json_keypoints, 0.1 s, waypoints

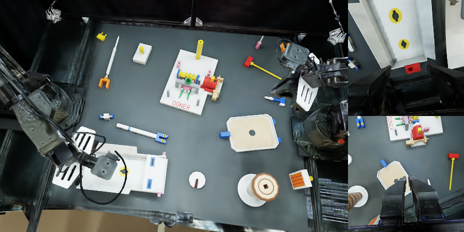R 33 -234 211, 18 51 -84, 94 -34 0, 3. L -196 278 111, -1 -2 -100, -97 24 1, 66. Camera -305 21 802, 38 2 -93, 9 -100 1
{"right": {"points": [11.5, -295.1, 311.9, 22.1, -230.5, 210.7, 43.7, -238.2, 210.6]}, "left": {"points": [-194.8, 279.8, 230.9, -237.6, 288.1, 111.2, -154.3, 267.5, 110.7]}}

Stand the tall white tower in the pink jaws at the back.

{"right": {"points": [10.9, -294.9, 312.3, 21.7, -230.9, 210.8, 43.0, -238.3, 210.8]}, "left": {"points": [-199.9, 307.5, 221.9, -242.0, 314.6, 101.7, -156.5, 299.8, 102.1]}}
